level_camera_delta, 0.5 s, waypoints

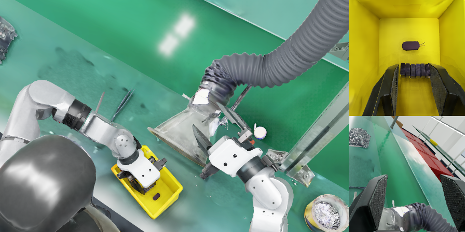R 60 619 292, -57 2 82, 69 -53 49, 56. L -65 938 252, 35 84 -42, -74 -2 -67, 31. Camera 964, 0 90 43, 100 0 0

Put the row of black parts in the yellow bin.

R500500500500500500499 L503500503501500500493
